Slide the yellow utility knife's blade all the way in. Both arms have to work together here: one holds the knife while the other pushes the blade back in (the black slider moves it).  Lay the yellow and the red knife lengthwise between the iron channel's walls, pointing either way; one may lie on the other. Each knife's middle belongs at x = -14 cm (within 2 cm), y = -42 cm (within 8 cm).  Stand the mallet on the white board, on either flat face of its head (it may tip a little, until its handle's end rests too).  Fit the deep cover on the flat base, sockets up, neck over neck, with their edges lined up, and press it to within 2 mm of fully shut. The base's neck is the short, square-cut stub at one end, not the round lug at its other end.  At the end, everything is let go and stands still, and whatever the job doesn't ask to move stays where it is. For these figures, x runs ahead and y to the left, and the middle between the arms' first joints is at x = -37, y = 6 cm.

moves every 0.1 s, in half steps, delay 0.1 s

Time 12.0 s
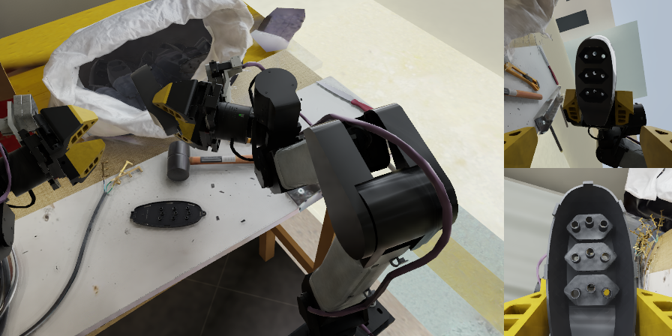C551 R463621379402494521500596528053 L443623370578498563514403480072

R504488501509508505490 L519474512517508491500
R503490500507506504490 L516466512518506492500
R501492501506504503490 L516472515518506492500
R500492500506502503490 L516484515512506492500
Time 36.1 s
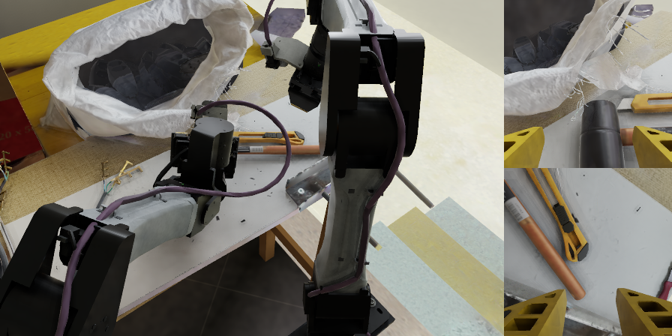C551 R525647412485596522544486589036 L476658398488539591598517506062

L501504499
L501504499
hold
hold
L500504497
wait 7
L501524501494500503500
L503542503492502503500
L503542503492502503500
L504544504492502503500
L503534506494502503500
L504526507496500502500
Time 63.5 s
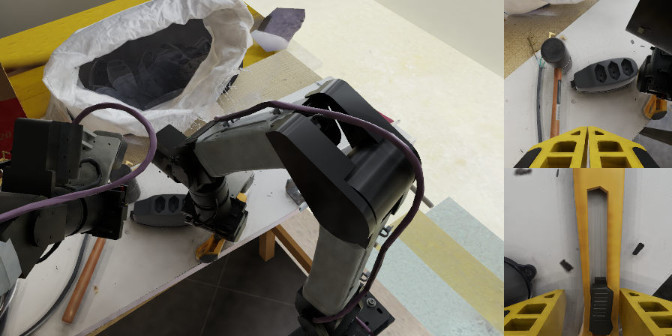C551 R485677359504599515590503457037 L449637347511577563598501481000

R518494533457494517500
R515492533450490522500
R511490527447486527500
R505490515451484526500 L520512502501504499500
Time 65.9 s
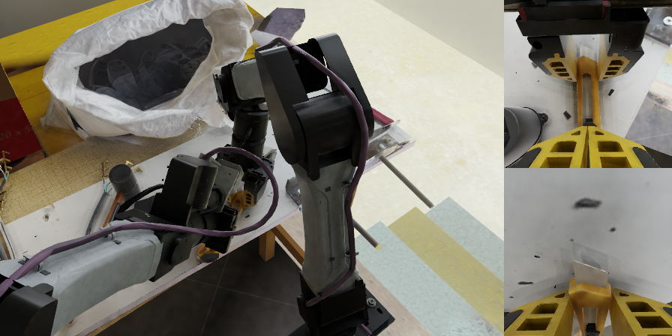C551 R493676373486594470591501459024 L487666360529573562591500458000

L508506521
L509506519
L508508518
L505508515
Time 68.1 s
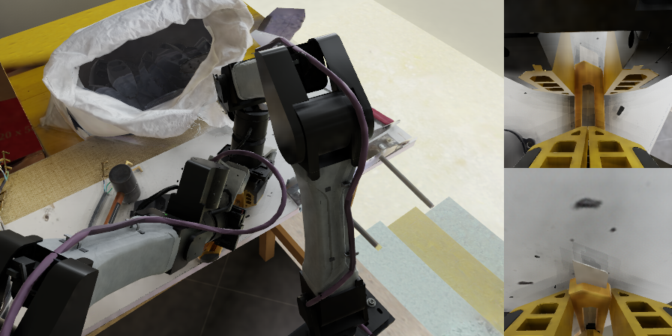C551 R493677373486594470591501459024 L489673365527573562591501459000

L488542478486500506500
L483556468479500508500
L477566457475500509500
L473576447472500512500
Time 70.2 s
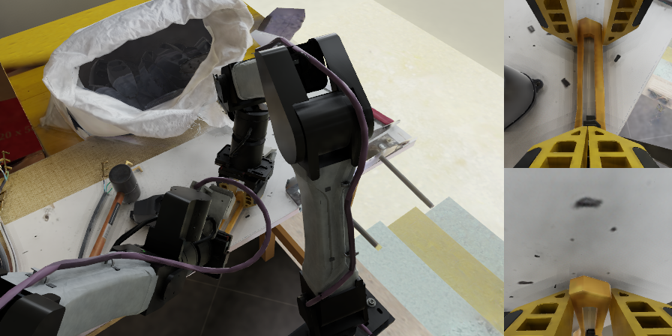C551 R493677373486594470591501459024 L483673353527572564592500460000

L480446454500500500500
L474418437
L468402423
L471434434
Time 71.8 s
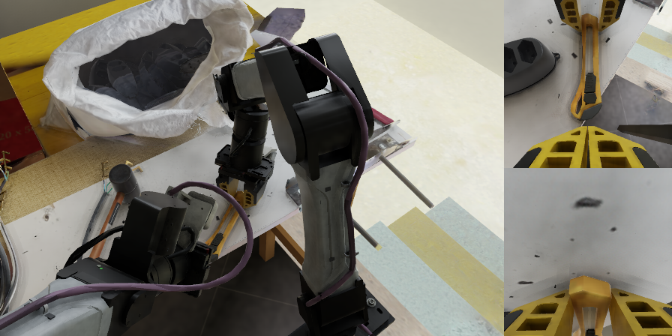C551 R493677373486594470591501459024 L477659340527573563592500460000

L501498501
hold
hold
hold
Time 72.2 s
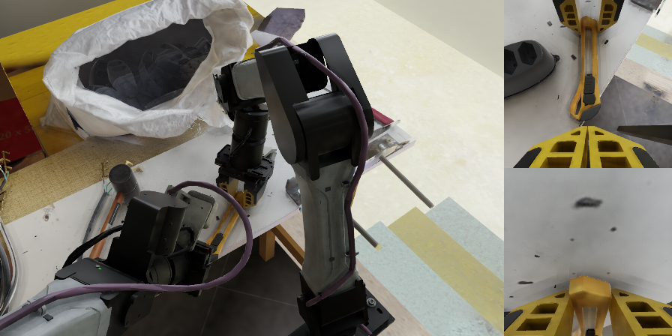C551 R493677373486594470591501459024 L478658340528573563592500460000

R499476501510502504490 L496464493513500495530
R497452503519502509490 L492428485522500491530
R507412507533504514490 L491394478531500485520
R516376512544506517490 L492374482535498483500
R543390521537512513490 L492394485531498485500
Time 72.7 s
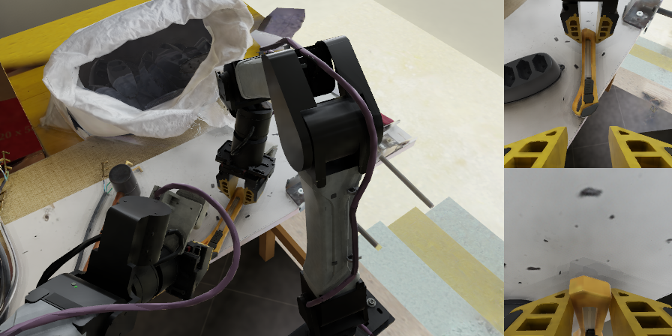C551 R493671374482596478591507459024 L476647337531564570591500460029

R566424523521514504490 L492418485524498489500
R583464520504516498490 L491438486518498492500
R560478509498510496490 L494462492511498494500
R557478515500508494490 L494482497506498497500
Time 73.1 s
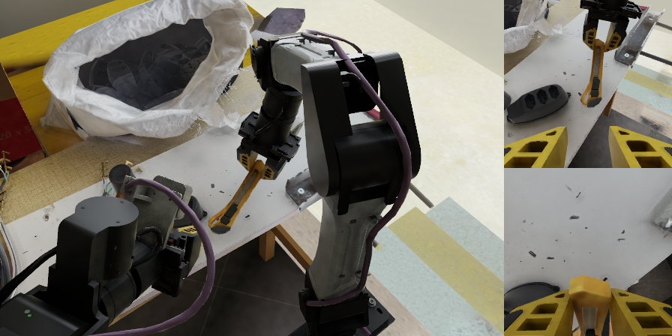C551 R503661379476597492585517451024 L475632334535551579591500459029

R563480520498508493490
R577480526498512493490 L500506503
R566482518498510493490 L500504503
R563482515498510493490 L500504503
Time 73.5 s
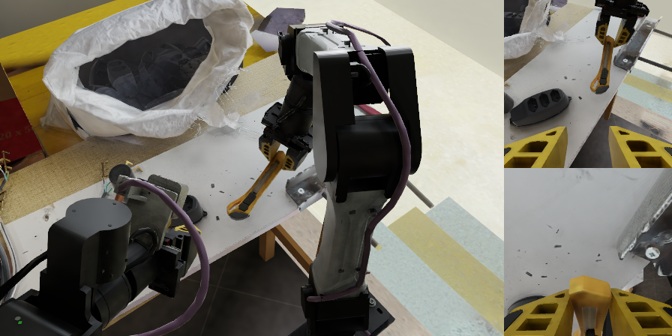C551 R513660384477597493581515444024 L475631333535549579591500459029

R567480516496510493490 L499504504
R579480524496514493490 L500504503
R564482516497510492490 L500502503
R563482512496510493490 L500504503
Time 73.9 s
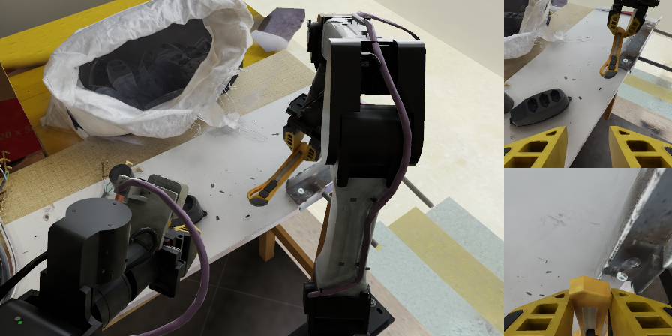C551 R523660389478597494576513437024 L475631333535549579591500459029

R566480512494510492490 L500502503
R577478520494514492490
R563480512496510493490
R561480508494510492490
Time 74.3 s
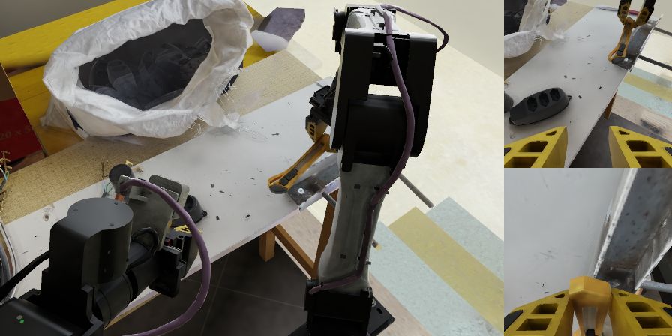C551 R534660394480598494571510430024 L475631334535550579591500459029

R564480508493510493490
R573478516493514493490
R563480509493512493490
R551480501493510493490
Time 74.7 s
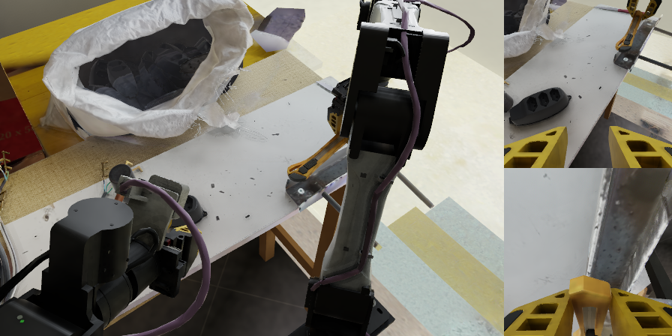C551 R544660399481598494565508425024 L475631334535550579591500459029

R538480497493506493490
R537478499494506495490
R534480499494506495490
R531480493493506496490
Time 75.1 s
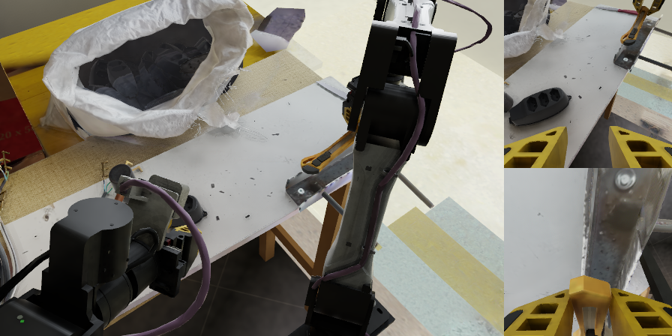C551 R551659402482598494562506422024 L475631334535550579591500459029

R525480491493504496490
R519480491493504496490
R519480491494504495490
R519482491496504496490
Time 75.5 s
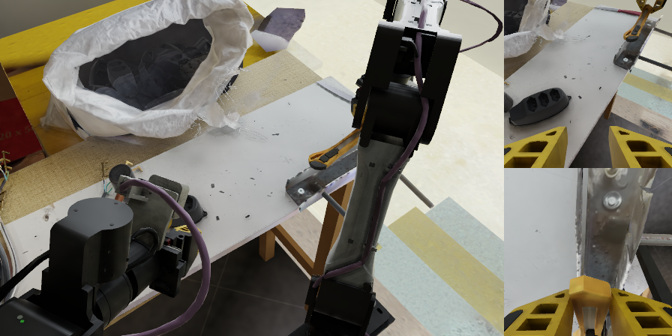C551 R555659404482598493560505420024 L475631334535550579591499460029

R519482491496504496490
R515482490496504496490
R510482490496502496490
R504480487
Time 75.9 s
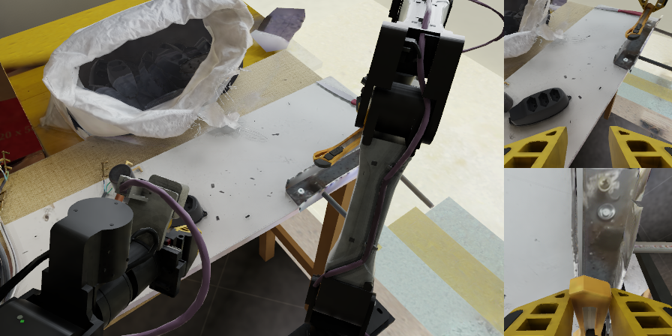C551 R557659404483598493558504419024 L475631334535550579591499460029

R504480487
R504480487
R504482487
R502484489
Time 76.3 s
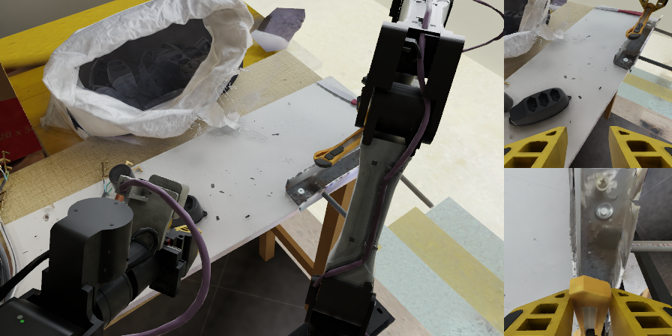C551 R557659404483598492559503419024 L475631334535550579591499460029

R503486491
R501488496
R501488499
R501490501
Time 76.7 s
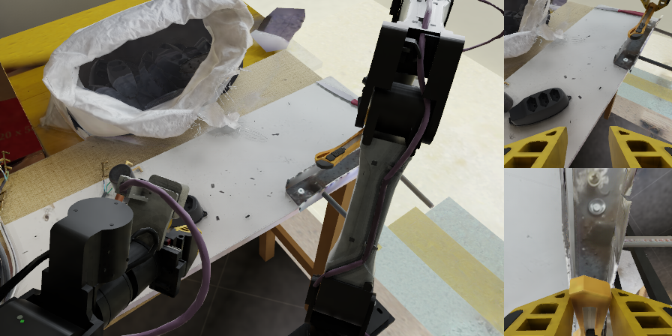C551 R557658402484598490559501419024 L475631334535550579591499460029

R501492501
R501492501
R500492503
R500492503
R499494501
hold
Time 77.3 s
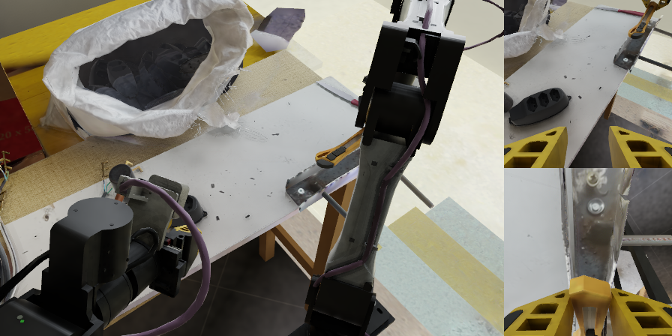C551 R558657402484598490559501419024 L475631334535550579591499460029

hold
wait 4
R504512504
R510520507
R517534511
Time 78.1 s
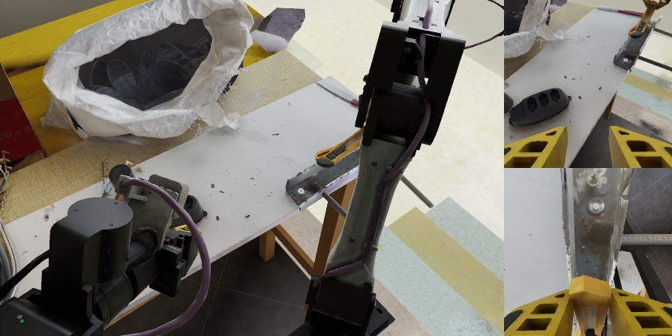C551 R558657403484598491558502419024 L475631334535550579591499460029

R526546513
R522546512
R517554511
R515556511494496503490
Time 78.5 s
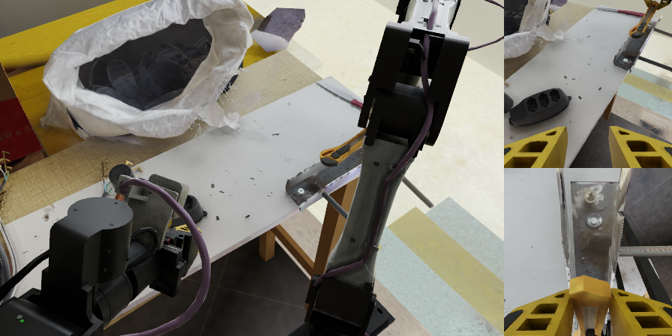C551 R560658404485599493557503418024 L475631334535550579591499460029

R513552509496496502490
R512550508496496502490
R512548508496496502490
R510548504494496503490
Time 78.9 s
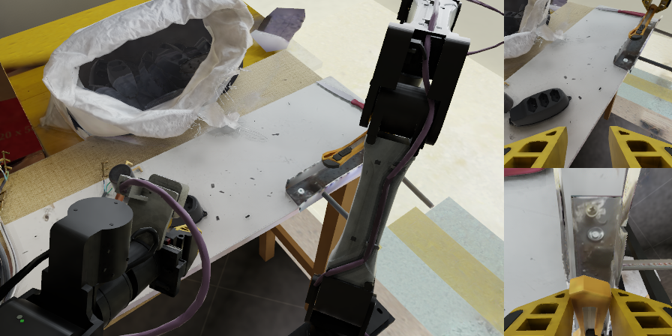C551 R562661405485599494556504417024 L475631334535550579591499460029

R509552503492496503490
R511552502493496502490
R510552504493494502490
R510550504493494502490
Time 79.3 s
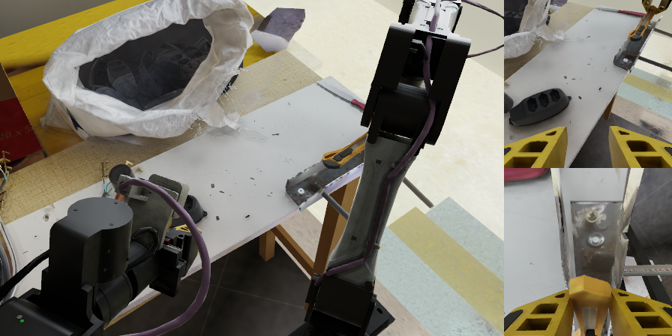C551 R562663406484599494556504417024 L475631334535550579591499460029

R510550504494494500490
R509546505494494500514
R509546505494494500507
R509546505496494499505
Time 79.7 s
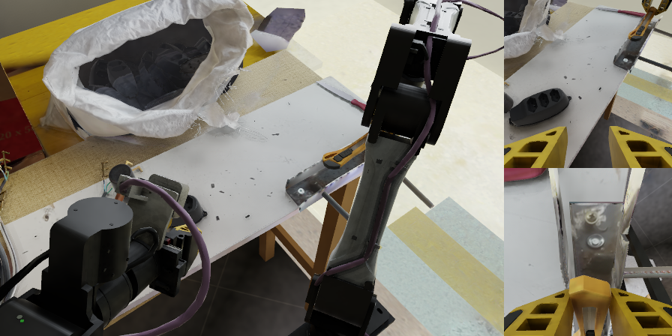C551 R563663406484598494556504417029 L475631334535550579591499460029

R509540503494494500500
R506530500494496500500
R501518496
R500506497
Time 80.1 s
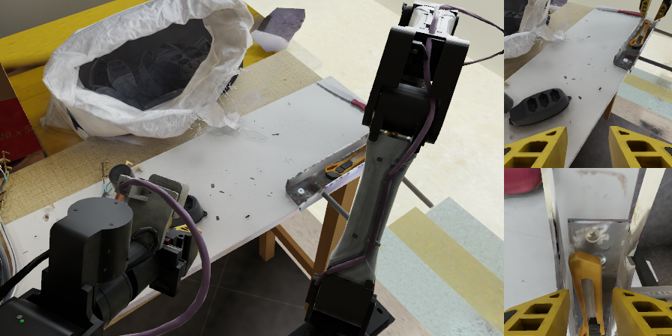C551 R564669406484598491558502418031 L475631334535550579591499460029

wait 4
R499472499507500498500
R499446499513500495500
R499426504519490491500
R500408514526478486500
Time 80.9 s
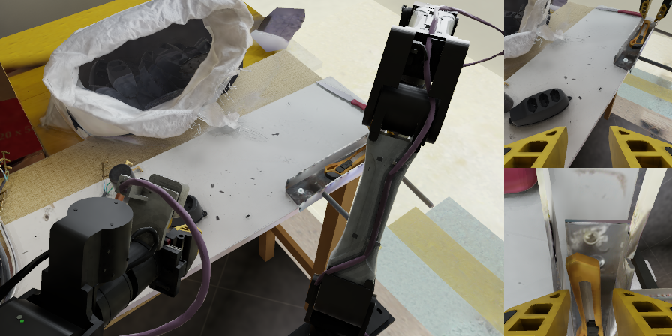C551 R564668406485598492558502419031 L475631334535550579591499460029

R501422523525464485500
R498446528519454485500
R498468534515448487500
R494478538512444487500
